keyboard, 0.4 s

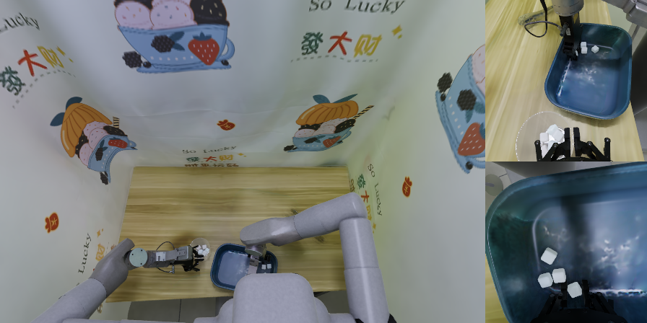R 40 1255 222, 7 100 -7, -96 8 26, 21. L -187 1173 216, 75 65 13, 11 7 -99, 5. Camera 1272, -2 88 47, 100 2 0

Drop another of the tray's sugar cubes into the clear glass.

R> x10 L> x5
